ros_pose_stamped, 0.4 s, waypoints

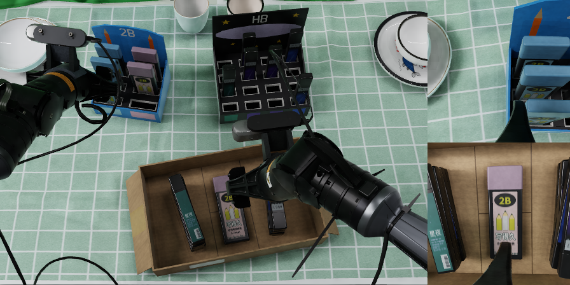R 235 -73 140, 19 12 -97, 19 -98 -9, 77. L 423 220 164, 67 -10 -74, -14 -99 1, 55. Camera 4 -2 851, 39 2 -92, 1 -100 -1
right_pose: {position: {x: 0.2351, y: -0.0728, z: 0.1396}, orientation: {x: -0.989, y: -0.089, z: -0.100, w: 0.054}}
right_gripper: {position: 0.0769}
left_pose: {position: {x: 0.4231, y: 0.2196, z: 0.1638}, orientation: {x: 0.929, y: -0.064, z: 0.363, w: 0.029}}
left_gripper: {position: 0.0549}

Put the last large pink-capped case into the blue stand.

right_pose: {position: {x: 0.2341, y: -0.0313, z: 0.1183}, orientation: {x: -0.993, y: -0.089, z: -0.063, w: 0.050}}
right_gripper: {position: 0.0779}
left_pose: {position: {x: 0.3945, y: 0.2053, z: 0.2126}, orientation: {x: 0.932, y: -0.069, z: 0.349, w: 0.062}}
left_gripper: {position: 0.0574}
